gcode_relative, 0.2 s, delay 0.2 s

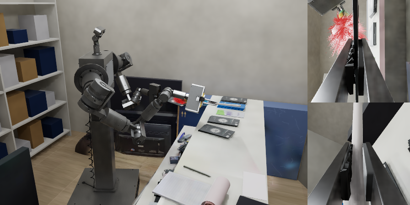R 797 -379 484, 96 -21 -17, -25 -46 -85, 9. L 510 -68 402, 74 -68 0, 0 0 -100, 3. Base. Camera 489 -1938 1054, -4 94 -34, 100 4 0

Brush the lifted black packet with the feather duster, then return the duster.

T1 G91 G1 X2.3 Y-4.3 Z-2.7 A0.4 B0.0 C0.4 S0.0
T2 G91 G1 X0.0 Y0.0 Z-0.3 A0.0 B0.0 C0.0 S0.0
